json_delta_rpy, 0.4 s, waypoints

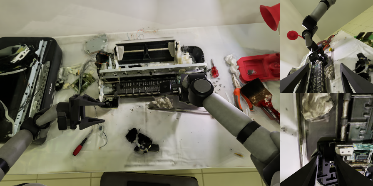R 477 -136 39, 0 0 -100, 100 10 0, 29. L 348 154 188, 1 -100 1, -82 -1 -58, 53. Camera 153 -30 888, 36 9 -93, 8 -99 -6

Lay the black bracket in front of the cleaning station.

{"right": {"position": {"x": 0.5, "y": -2.1, "z": 25.3}, "rotation": {"roll": 0.0, "pitch": -0.2, "yaw": 0.0}}, "left": {"position": {"x": 0.0, "y": 0.0, "z": 0.1}, "rotation": {"roll": 0.2, "pitch": 0.3, "yaw": -0.2}, "grip": 0.60}}
